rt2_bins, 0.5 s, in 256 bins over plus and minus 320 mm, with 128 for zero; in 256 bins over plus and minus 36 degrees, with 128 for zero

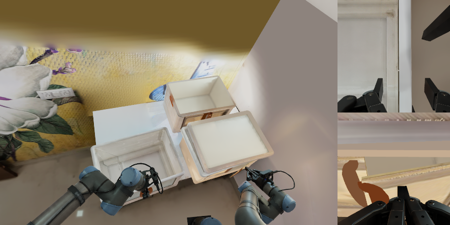R 312 -702 217, 80 18 -57, 23 -97 1, 0. L 229 -35 269, 7 -25 -97, -96 -27 0, 58. Camera -12 3 1342, 56 -16 -81, -9 -99 13

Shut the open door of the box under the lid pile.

0 136 131 128 128 128 128 255 128 128 128 128 128 128 255
